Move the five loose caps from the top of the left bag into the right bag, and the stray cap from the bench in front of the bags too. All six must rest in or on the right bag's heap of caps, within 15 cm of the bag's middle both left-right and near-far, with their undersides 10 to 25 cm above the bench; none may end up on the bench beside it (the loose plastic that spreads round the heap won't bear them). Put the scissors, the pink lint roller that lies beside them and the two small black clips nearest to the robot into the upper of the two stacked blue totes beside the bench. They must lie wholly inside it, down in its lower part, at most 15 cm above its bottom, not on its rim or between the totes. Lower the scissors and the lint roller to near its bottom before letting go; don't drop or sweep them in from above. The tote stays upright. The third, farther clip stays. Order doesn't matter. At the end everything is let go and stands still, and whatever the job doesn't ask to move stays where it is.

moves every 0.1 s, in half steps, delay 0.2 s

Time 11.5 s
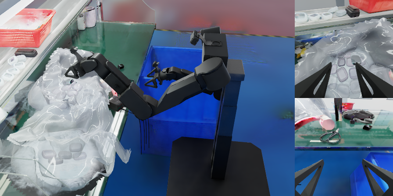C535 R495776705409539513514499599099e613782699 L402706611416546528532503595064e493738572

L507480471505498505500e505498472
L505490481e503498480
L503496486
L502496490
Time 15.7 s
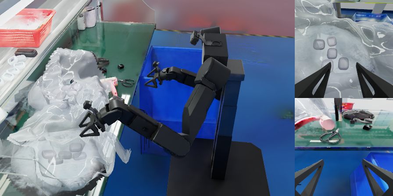C535 R495776705409539513514499599099e613782699 L426730526415549480479504598064e532748523

L500526494
L500526492
L498524493
L498526491
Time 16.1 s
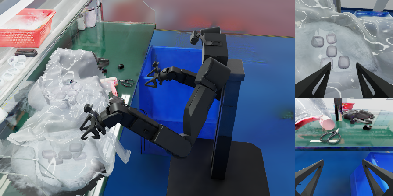C535 R495776705409539513514499599099e613782699 L427733526415549480479504598064e534749523

L498520493
L499516496505496497500
L499510498
L497508497
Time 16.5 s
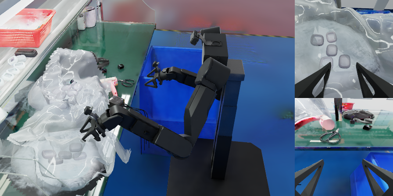C535 R495776705409539513514499599099e613782699 L427736525415549479479504598064e535750523

L497506495
L497506495
L499504498
hold
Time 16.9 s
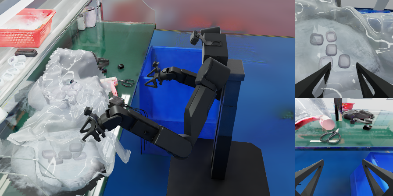C535 R495776705409539513514499599099e613782699 L427736525416550480478503598064e535751523

hold
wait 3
L489522501504496493500
L480542505508492485500
L466554504507494489500
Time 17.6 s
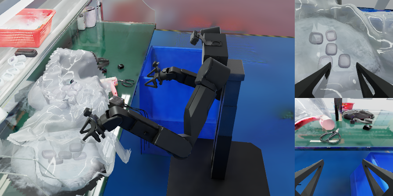C535 R495776705409539513514499599099e613782699 L426738525416551479477502597064e534751524

L458558502
L468552496
L476540496
L485514502498502500495
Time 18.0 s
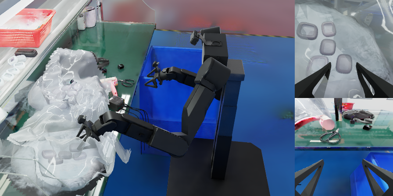C535 R495776705409539513514499599099e613782699 L420749523420556478473499596064e530752528

L493504504498502500495
L496500507498502500495
L496500507498502500495
L496500507498502500495
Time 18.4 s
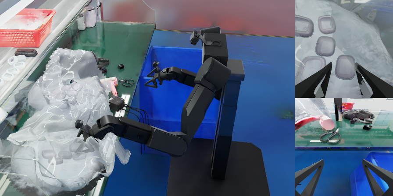C535 R495776705409539513514499599099e613782699 L419750523420556478473499596060e530752528

L497498505498502500495
L498498501498502500495
L500500500500500500495
L500500498500500500495
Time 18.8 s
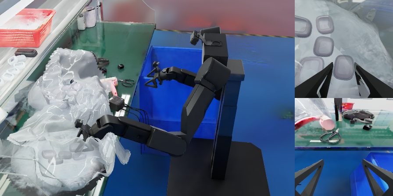C535 R495776705409539513514499599099e613782699 L418750524420557479474500597051e529752528

L500500498500500500495
L500498498500500500495
L500500498500500500495
L500500498500500500507
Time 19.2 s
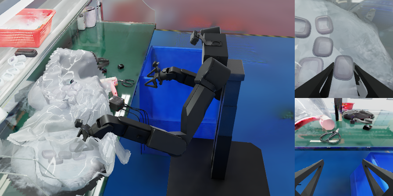C535 R495776705409539513514499599099e613782699 L418750524420557479474500597048e529752528

hold
L499454504
L500408508
L496398509
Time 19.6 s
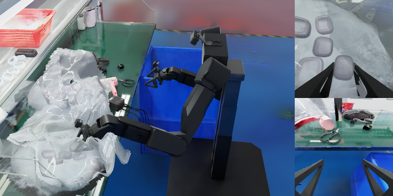C535 R495776705409539513514499599099e613782699 L419750524421558479474500597047e528751528

L498412501496500509500
L502462499
L501488502
L504494501
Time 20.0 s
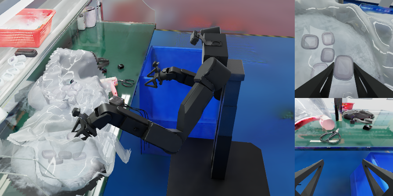C535 R495776705409539513514499599099e613782699 L418736525421557479474498596047e524747528

L504496501
L504494501
L504494501
L502494500
L502496499
hold
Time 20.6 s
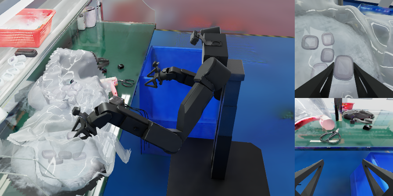C535 R495776705409539513514499599099e613782699 L418736526420557479474499597047e524747528

hold
hold
hold
hold
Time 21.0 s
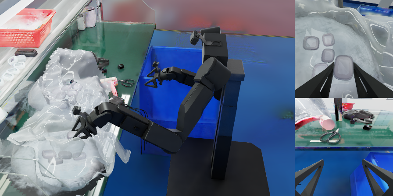C535 R495776705409539513514499599099e613782699 L418735525420556479474499597047e523746527

L495458521500508498500
L489416543499516496500
L479372557499522504500
L480364561500522506500
L482394570501520502500
L476406585502520500500
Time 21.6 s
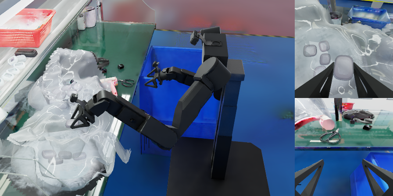C535 R495776705409539513514499599099e613782699 L416718534421559488485501599047e516738528

L476434587502516500500e454446519
L474458593504516501500e460456521
L478478577499514496500
L484486554503510497500
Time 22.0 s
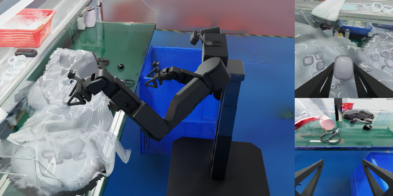C535 R495776705409539513514499599099e613782699 L414703547419558495495502600047e508729530

L480488563502510499500
L480504571501510494500e476476521
L477508589502512492500e471470526
L484500562499510496500
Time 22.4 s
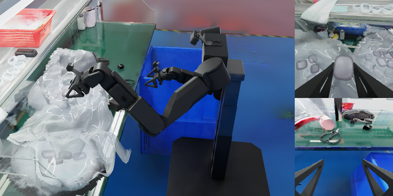C535 R495776705409539513514499599099e613782699 L411702557420560499500502600047e504725533

L483504560501510494500
L481514567502510492500
L476516587502512492500e470476536
L483512568501510494500e479472519
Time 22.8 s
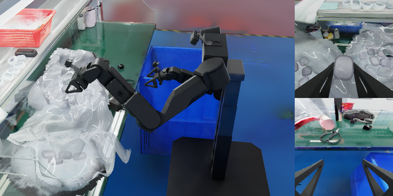C535 R495776705409539513514499599099e613782699 L409703568422563502506503600047e500722537

L484508554498508493500
L482508563500508492500
L479514583500512492500
L484510572501510494500
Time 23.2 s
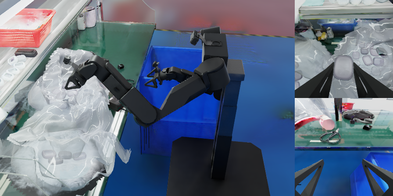C535 R495776705409539513514499599099e613782699 L406706580425566506512504599047e496718541

L485512560501508494500e481472526
L482510563500508492500e479464528
L478508569496508493500
L482506553501506494500
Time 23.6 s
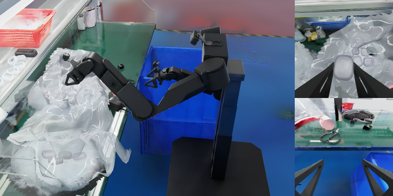C535 R495776705409539513514499599099e613782699 L403710595430571511519504598047e492716549

L487514569500510492500
L483514568500510492500
L479512581500510492500e477464552
L487506567501508494500e482464537
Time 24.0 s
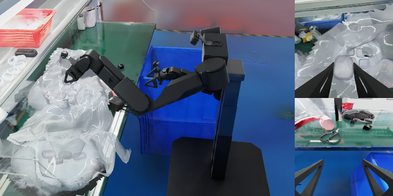C535 R495776705409539513514499599099e613782699 L400712604433574513523504597047e489712555

L486506556497506495500
L482512562500508492500
L480518578501510490500
L489510569501508494500
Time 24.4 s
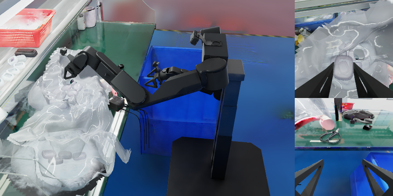C535 R495776705409539513514499599099e613782699 L398714614436576516528504596047e486708562

L490522555501506494500
L487536552501506494500
L484552554500504492500
L494534548500504494500
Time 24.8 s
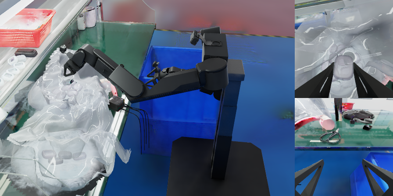C535 R495776705409539513514499599099e613782699 L395718626440578519534503594047e484706572

L501526535
L498526518
L497524512502500499516
L499520504501500496516
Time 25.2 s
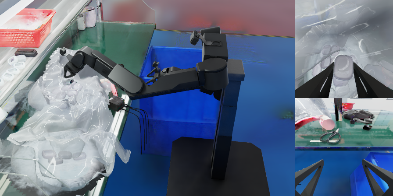C535 R495776705409539513514499599099e613782699 L394724633442579520536503593047e483706578

L500512506500500498511e500492502
L500504506
hold
L499492504
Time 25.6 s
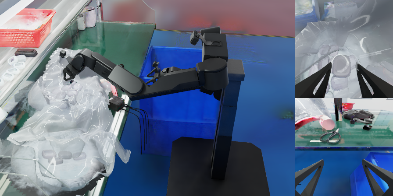C535 R495776705409539513514499599099e613782699 L394728634443580520536503593062e483706578

L499494504
L496456501504500507500
L492422500506500516500
L502410476508500525500
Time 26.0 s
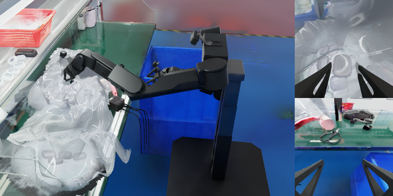C535 R495776705409539513514499599099e613782699 L394728634442579520536503593062e483706577

L517416449512502528500
L523440427512502528500
L526466430511500523500
L525482459508502518500
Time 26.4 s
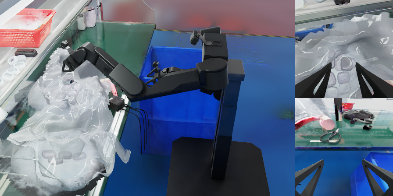C535 R495776705409539513514499599099e613782699 L395709625429566525535502594062e484705568

L524476471506504516506
L520474470505504514506
L517480465505502514500
L514490469506500510500
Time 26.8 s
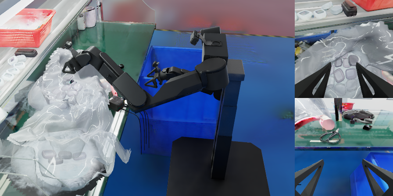C535 R495776705409539513514499599099e613782699 L398705618423557528535502593066e488710557

L513496481504502507500
L511496488503502505500
L509496488503500505500
L507498487
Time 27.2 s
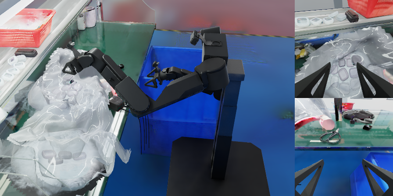C535 R495776705409539513514499599099e613782699 L400702613419552529535502594067e490712552

L508500485501502502500
L508498484503500505500
L508498484e509518488
L508504492
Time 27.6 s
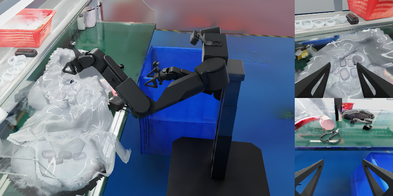C535 R495776705409539513514499599099e613782699 L400700611418549529535503594067e491713550

L505504497
L505506503
L503506503
L503506503
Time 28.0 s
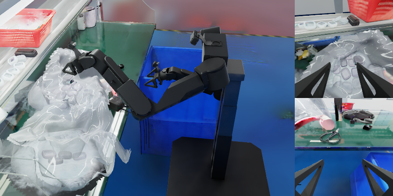C535 R495776705409539513514499599099e613782699 L401700609417547530535502594067e492714549

L502504500
hold
hold
hold
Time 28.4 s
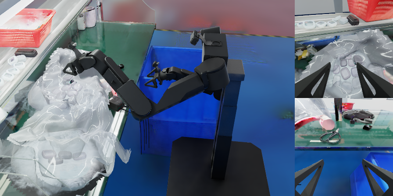C535 R495776705409539513514499599099e613782699 L401700609417547530535502594067e492715548

L510506469499494498500
L519508441496488493500
L523506419494482492500
L512496445497488497500
L513498456497492497500
L519504443496488493500
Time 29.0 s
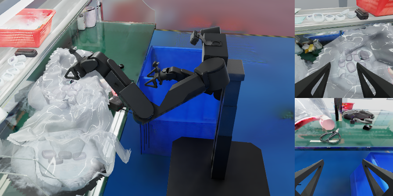C535 R495776705409539513514499599099e613782699 L405702597418552521527503596067e495715542

L523506425494484492500
L513500441497486497500
L512500452497488497500
L518504445496488493500
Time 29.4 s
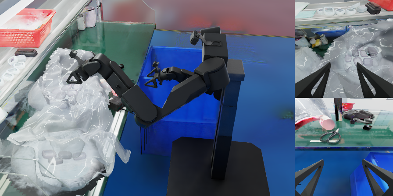C535 R495776705409539513514499599099e613782699 L408703586419557513518504598067e498714536

L524506432494486492500
L513502439495486495500e522474460
L513502448497488495500e521470464
L519506449492488492500
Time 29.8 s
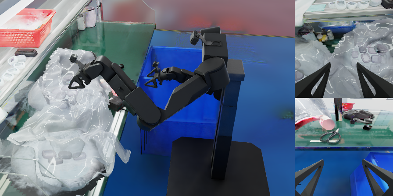C535 R495776705409539513514499599099e613782699 L412704575421562504509505599067e502713531

L524498432494484492500
L514496452495490497500
L512500453495490497500e522468470
L518506445493488494500e525464467
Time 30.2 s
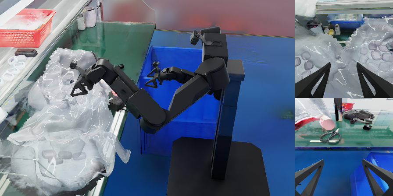C535 R495776705409539513514499599099e613782699 L415706566425566497503507600067e506710525

L524506423490484491500
L514500446495488495500
L511506457495490495500
L516514446494486492500e525470475
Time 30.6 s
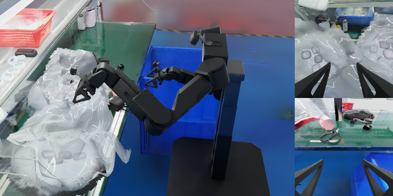C535 R495776705409539513514499599099e613782699 L419708554429569488494511599067e511705519

L520520429494482492500e533466469
L515508440493488494500
L514512452495490495500
L514526452496490493500
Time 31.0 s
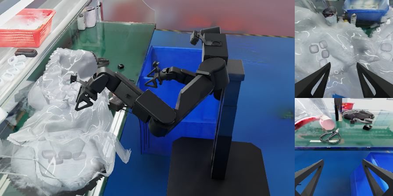C535 R495776705409539513514499599099e613782699 L422711543434572480486515598067e515702515

L518538437494486490500
L516530446496488493500e523478481
L514538454496490493500e520478485
L514540452494488492500
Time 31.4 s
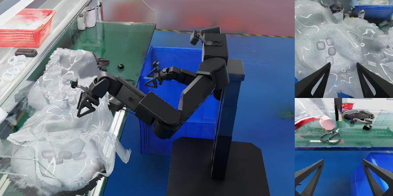C535 R495776705409539513514499599099e613782699 L426716534438574474480517596067e520700511

L518546438496486493500
L511538455498490493500
L512546460498490491500
L509542463498490493500e510492494
